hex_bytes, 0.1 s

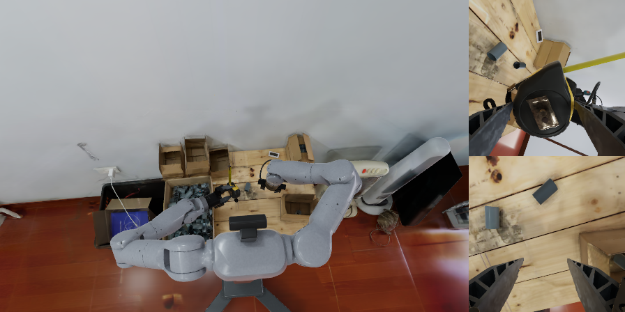R 180 1321 490, 0 100 0, 98 0 -22, 52. L -21 1261 457, 83 30 47, 14 -93 35, 72. Camera 1461, -1 88 47, 100 1 0

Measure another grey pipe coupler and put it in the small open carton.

83C73081680F80881E57D800800800800800800422
